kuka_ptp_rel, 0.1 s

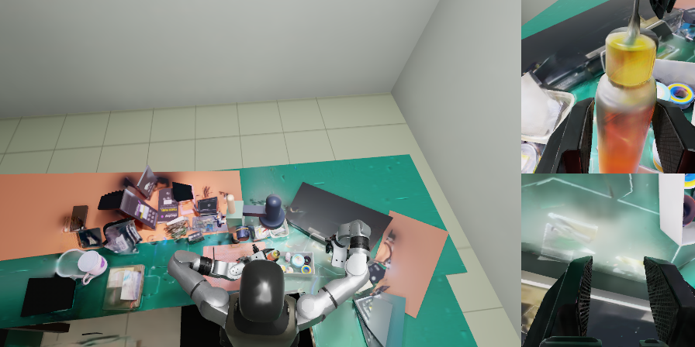R joints -92 -72 90 44 -34 -91 33, 245 -264 109, -11 9 -99, 14 99 7, 30. L joints -71 65 -101 -44 -53 -5 31, 212 -38 140, 48 -84 -27, -88 -46 -15, 34. Camera -91 17 1199, 53 2 -85, 7 -100 2

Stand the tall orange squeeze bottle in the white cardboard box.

R: GRIP(29.6)
L: PTP_REL {A1 0.94, A2 -3.41, A3 1.11, A4 0.87, A5 -2.11, A6 -0.28, A7 3.50}
L: GRIP(22.5)
